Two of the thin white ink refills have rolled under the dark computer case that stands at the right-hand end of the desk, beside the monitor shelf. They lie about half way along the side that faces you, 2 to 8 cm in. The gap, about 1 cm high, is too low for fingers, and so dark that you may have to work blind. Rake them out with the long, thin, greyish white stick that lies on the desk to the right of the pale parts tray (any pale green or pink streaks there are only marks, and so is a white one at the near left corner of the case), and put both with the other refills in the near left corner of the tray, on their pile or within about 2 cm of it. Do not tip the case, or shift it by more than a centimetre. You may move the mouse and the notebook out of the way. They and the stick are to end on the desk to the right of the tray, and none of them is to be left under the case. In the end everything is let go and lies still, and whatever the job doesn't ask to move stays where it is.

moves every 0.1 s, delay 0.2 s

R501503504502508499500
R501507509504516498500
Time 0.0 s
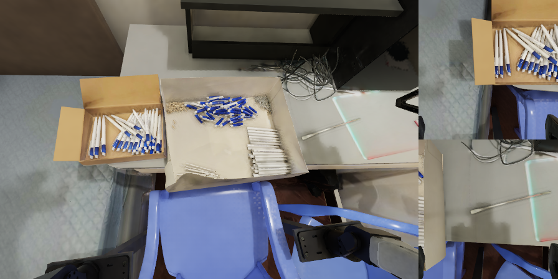C570 R600561294496588546599499511098 L410562272494589545599500513098

R500516509503523499491
R500520507503527501491
R502522506503529502490
R503523506503530502494
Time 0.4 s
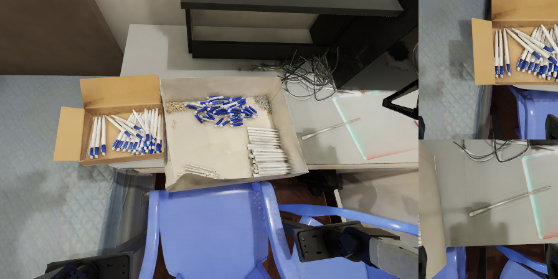C570 R599566295502589546600498500092 L410562272494589545599500513098

R502523507503531502491
R502523507503531502494
R502524507502531502491
R503527507501531502494
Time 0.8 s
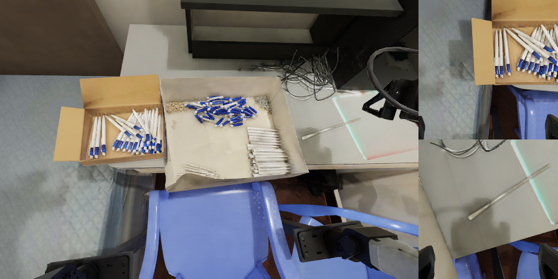C570 R597577296513590542596499472079 L410562272494589545599500513098

R502530507500531502491
R502531506500531502494
R501530505501530501491
R501530504501530501494
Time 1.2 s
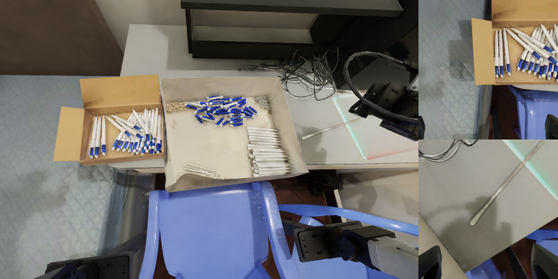C570 R597586298521591535585501447068 L410562272494589545599500513098

R501530503500530501491
R502530503500530500494
R502530502499530500491
R501530501498529500494
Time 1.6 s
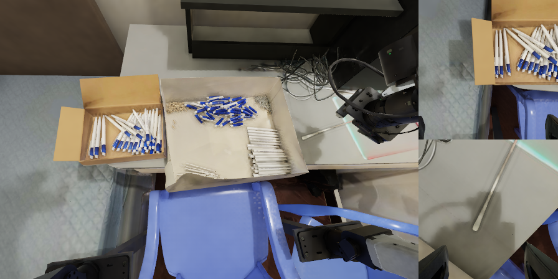C570 R596595299527592528570501429059 L410562272494589545599500513098

R500528503499527500492
R499526505501525499494
R497525506502519499492
R496526507503514498494
